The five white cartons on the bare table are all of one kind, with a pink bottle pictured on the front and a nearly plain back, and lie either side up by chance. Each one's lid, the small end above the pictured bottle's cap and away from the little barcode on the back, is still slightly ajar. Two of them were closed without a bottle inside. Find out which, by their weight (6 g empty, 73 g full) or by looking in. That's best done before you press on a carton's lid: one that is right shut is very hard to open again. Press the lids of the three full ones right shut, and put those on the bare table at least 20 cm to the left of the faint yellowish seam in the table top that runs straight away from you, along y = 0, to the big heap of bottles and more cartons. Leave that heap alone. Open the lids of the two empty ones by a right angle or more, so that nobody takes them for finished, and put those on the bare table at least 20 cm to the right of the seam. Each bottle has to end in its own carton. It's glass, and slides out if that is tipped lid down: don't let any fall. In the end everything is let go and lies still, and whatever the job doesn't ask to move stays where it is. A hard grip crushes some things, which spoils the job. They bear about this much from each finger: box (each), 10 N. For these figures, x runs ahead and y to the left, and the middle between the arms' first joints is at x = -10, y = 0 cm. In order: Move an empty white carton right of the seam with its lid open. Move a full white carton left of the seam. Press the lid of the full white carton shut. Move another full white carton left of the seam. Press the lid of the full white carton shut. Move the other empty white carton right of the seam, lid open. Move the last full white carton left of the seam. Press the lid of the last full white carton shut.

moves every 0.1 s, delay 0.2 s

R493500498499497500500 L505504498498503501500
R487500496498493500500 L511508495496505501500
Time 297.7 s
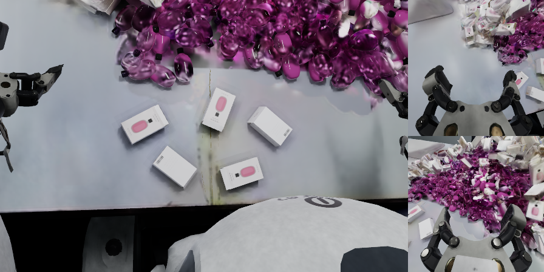C576 R636666313471526592595496531120e629651180 L464664307519559579597501476120e475651186

R473501491496486499489 L523517490493510502487
R464502488494481497489 L532525485490515503487
R452501484493476496482e547481500 L541532481487519505479
R445501482492472495488e558476508 L546536479485522507486
R440504479491469494482 L550537478486523509479
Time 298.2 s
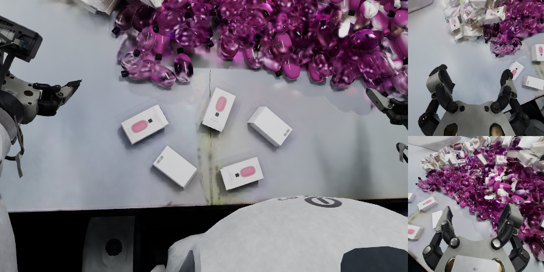C576 R622666308449534579584497555106e639648182 L476673302530570565590501457104e470650187

R440503479493469493488 L550536479487523510485e469494519
R441501481494470492482 L550536478487523510478e467494526
R441500481495470492488e554476555 L548537477488524512485
R442499481496469492482e550474566 L544532480491521511482
R443501479496469491488 L539526484493518510489e489502536
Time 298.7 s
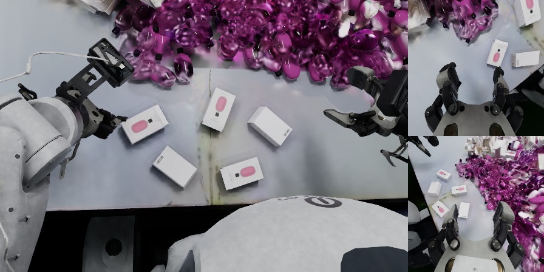C576 R592667297422549539544499590079e662641198 L501692291535588531566500425071e458648196

R451501484498474491485 L528518489495513507490e485498532
R458499488500477493491 L516513493497509506495
R470498493501484496492e494506542 L507507497498504503500
R479497496501489497500e495502530 L503502499e486492512
R491499498500495498500 Le484491509
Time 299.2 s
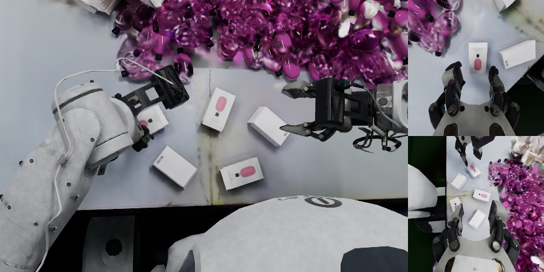C576 R569668288420561502502500600058e670638225 L513701286529594517550500413057e454649208

R496499500 L498501500
hold
hold
hold
hold
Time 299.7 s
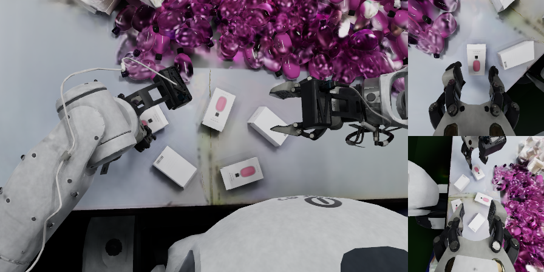C576 R566668287422562498498500600056e669638230 L514701286530594517550500413057e451648210

hold
hold
L500504500
L501508500
L501515500e493495504
L502521499e492495504
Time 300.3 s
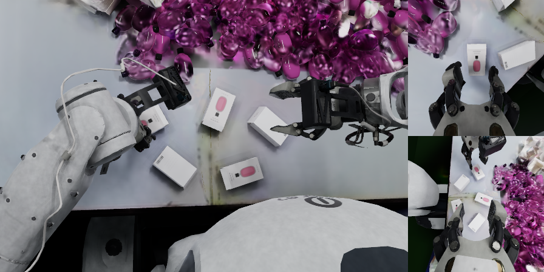C576 R566668287422562498498500600056e669638230 L513702286529594517550500413057e451647210

L499522499
L500520498
L501513499
L501509498
L501504499501501500495e496497502
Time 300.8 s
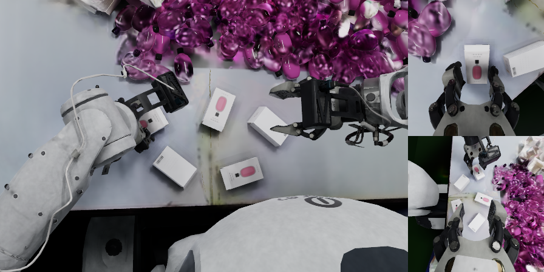C576 R566668287422562498498500600056e669638230 L514712286529594517550500413057e450646211

L500503499501501500495e495496503
L499501500500500500494
L500500501500500500494
L500500501500500500495
hold
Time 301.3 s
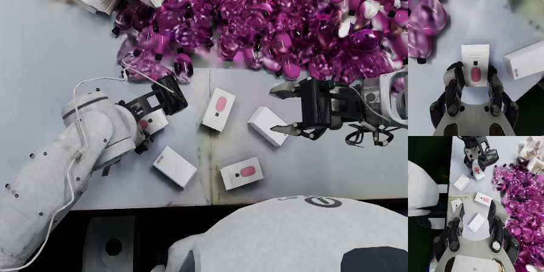C576 R566668287422562498498500600056e669638231 L514713286530594517549500413051e449646212

hold
L500500500500500500507
R494497499 L501495500
R488494498500500502500 L501491500
R479493495500499503500 L502482501
R473495494500500503500 L502475501501501499500
R470498494501499503500 L509470502503505495500e486489505
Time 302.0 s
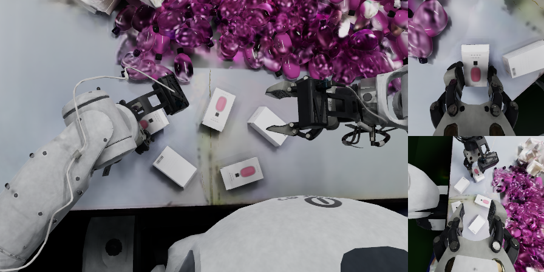C576 R562667287420561499498500600056e667640232 L514710285529594516549500413051e448645212

R472501494e486512508 L514468501505508491500e484486504
R480503497e491506507 L522470500507512486500
R488504498 L530472498508516481500
R495503500 L534475496506518478500
L535477496505519477500
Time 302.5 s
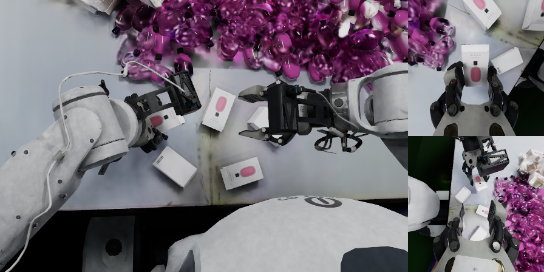C576 R551667285419559499498499600056e661645235 L524694285551584518532500405051e444642213

L530481499504516480500
L526483500502514482500
L519488500501510487500e496496519
Re505495502 L512493501500506492500e491491520
Re505495502 L503499500500503498500
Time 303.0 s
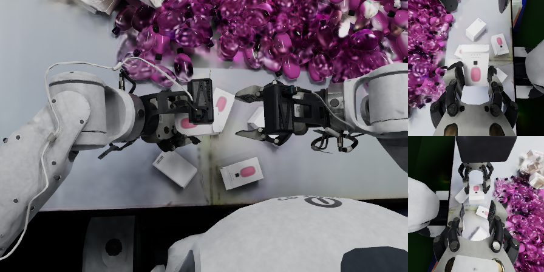C576 R550667285419558498498499600056e660646235 L540684284580559504505500400051e444642216

R502501500
hold
hold
R497501502
R494501504499500501500
R488503508
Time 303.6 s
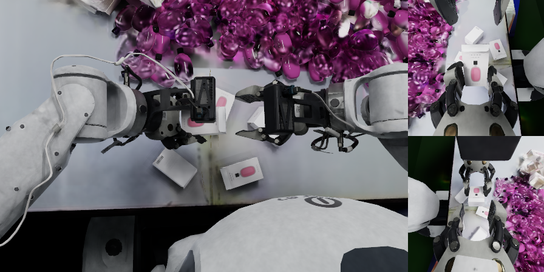C576 R550668285419558498497499600056e660646236 L541684284581558502502500400051e442640220

R485505509
R483507506
R484509503
R488508501
R491506500
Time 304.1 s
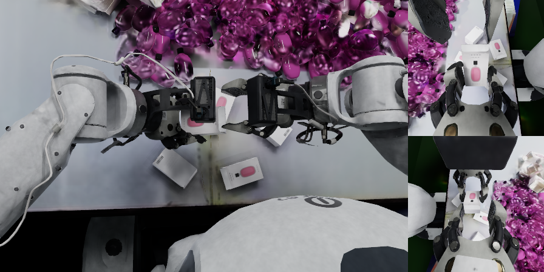C576 R543671288419558498498500600056e655649239 L541684284581558502502500400051e442640220

R500504500
R506503499
R510503500
R509502500e512491499
R510501500e513490500
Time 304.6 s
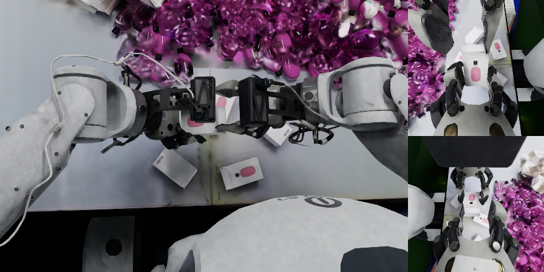C576 R544673288418558498497500600056e655649239 L541684284581558502502500400051e442640220

R511502500
R509501499
R509500499
R505500499
hold
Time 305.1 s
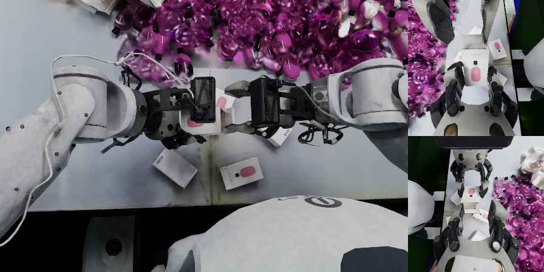C576 R548673288419558498497500600056e659647238 L541684284581558502502500400051e442640220

hold
hold
R502502500
R504505500
R507509501
R507510501
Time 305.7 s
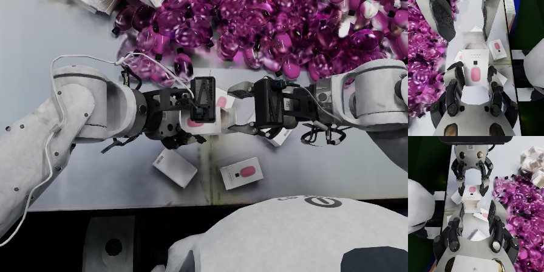C576 R549674288418557498497500600056e660646237 L541684284581558502502500400051e442640220

R506509501
R505509500e507493500
R503506500e506493502
R503504501
hold
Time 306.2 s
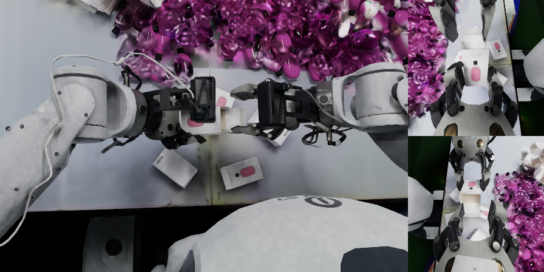C576 R552678288418558498497500600056e662645236 L541684284581558502502500400051e442640220

hold
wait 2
R505497500
R509494500
R519487504501502500500 L506501499e494493511
R527483508501503500500 L513502499500500502500e496494516
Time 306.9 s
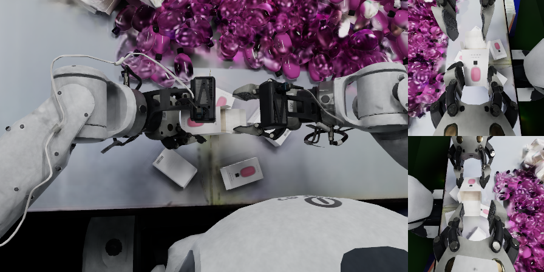C576 R554677288418558498498500600056e664642236 L541684284581558502502500400051e443641221

R535484521501507499500 L525506495500501505500
R539486532500511498500 L538507493500501506500
R543488541500514498500e517475499 L551507490500501507500
R544488546500516498500e514478500 L557508491500501508500
R545488548500517497500 L560508490500502508500e549524524
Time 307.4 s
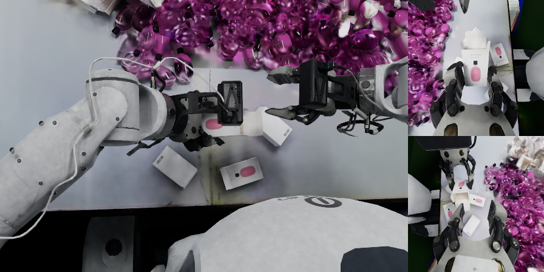C576 R570670300420559509512500599056e672633234 L555688283576566503504500400051e450644228

R544488548500516498500 L559510491500501509500
R543488546500515498500 L558510491500501509500
R541489544500515498500 L558510490500501508500
R530491532501511499500 L558511490500501509500
R520494522500508499500 L558512490500501510500
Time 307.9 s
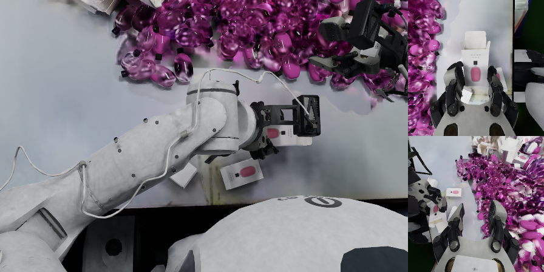C576 R591664324427561530539500592056e676626235 L584692280565576502503500400051e476654239

R509497510500504500500 L556512491500501509500
R503497504 L552513491500501509500
L540518493500500507500
L531521495500500506500
L515526498500500504500
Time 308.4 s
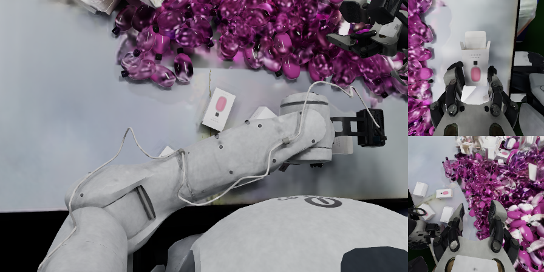C576 R596663329430562536545500589056e676625236 L611698276553585501502500400051e502654246

L508525498
L499524499
L499519498
L499512499
L499508499
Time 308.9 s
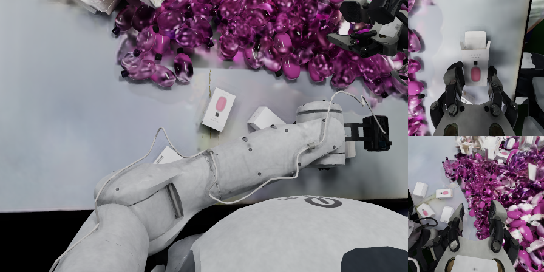C576 R596663329430562536545500589056e676625236 L615709276551586502502501400051e510652247

L500504499500500501514e500497506
L500503498500500501506e500497506
L499502501
L498502500
L498502500
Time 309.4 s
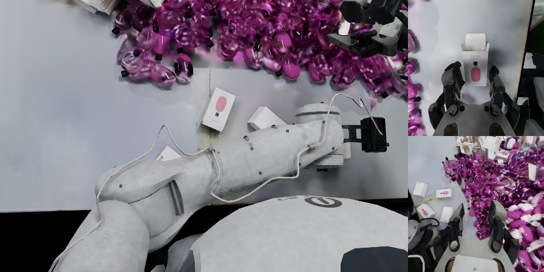C576 R596663329430562536545500589056e676625236 L616710276550586501502500400058e510651248

L498502500
hold
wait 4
L500495500
L500490500
L501479501
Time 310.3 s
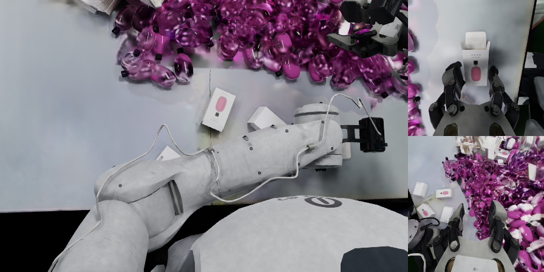C576 R596663329430562536545500589056e676625236 L615711276549587501502500400057e509651248

L500472502
L493465503500500498500
L485463504500500497500
L472468507501500495500e465503508
L463471508501500493500e455503507
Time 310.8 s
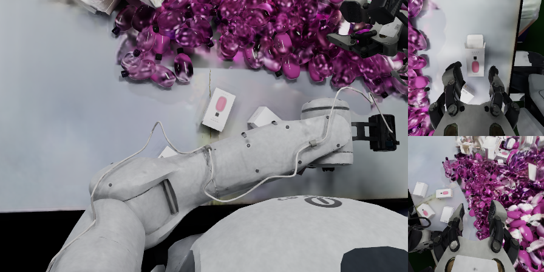C576 R596663329430562536545500589056e676625236 L611697276550586501502500400057e504651249

R497503495499498498500 L451477511501500493500
R495506490499496497500 L448478511501500492500
R489511479498493496500 L445481511500499493500
R486516471497491494500 L445480510500499492500
R481522460496487492500 L445480510501500492500
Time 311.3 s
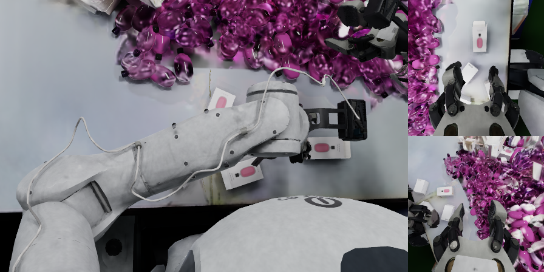C576 R594665325431565531541499591056e676625236 L588686279560580501502499400057e479651247

R478524454496485490500 L444481510501500493500
R477526451497484490500 L444480511501499493500
R475525450497484490500 L444480511500499493500
R476526450497484489500 L444482511500499493500
R475525450498484490500 L444482512501499493500
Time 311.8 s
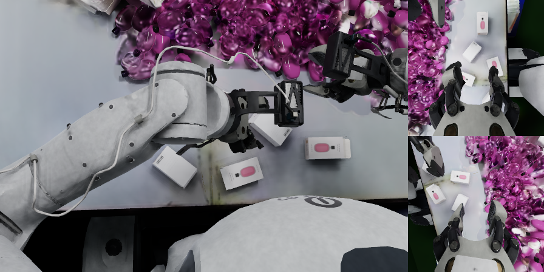C576 R586678303439578511517499599056e675627236 L560676283571570500501499400057e452644238

R475525451499484490500 L451485509501499494500
R474525450500483490500e484523503 L458488508501499495500
R474524450500483490500 L471492505500500497500
R474524449500484490500 L480495504
R477521456500486492500 L491497502
